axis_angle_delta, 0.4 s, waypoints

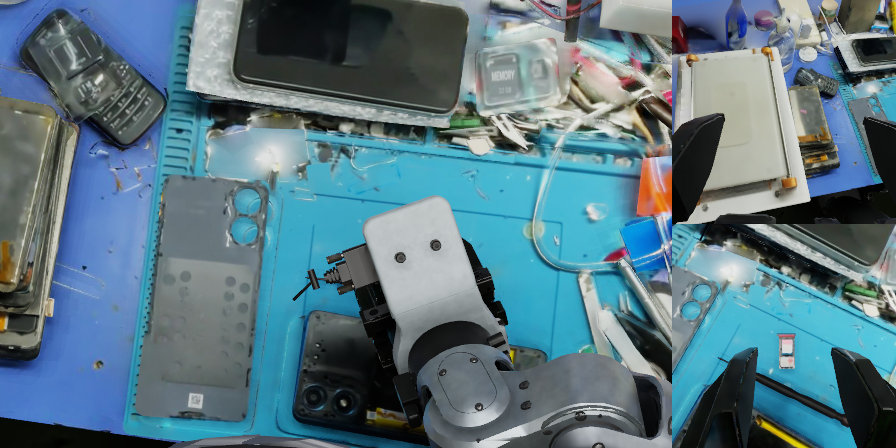R 205 -55 69, 61 21 -76, 34 -94 1, 42. L 150 288 272, 77 -27 -58, -32 -95 2, 82. Camera 147 -5 860, 9 -1 -100, 2 -100 1

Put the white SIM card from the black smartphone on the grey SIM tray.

right position: -0.6 0.0 1.0; rotation: 0.76 0.16 0.63 0.8; gripper: 4.4
left position: 0.0 0.0 0.0; gripper: 8.2
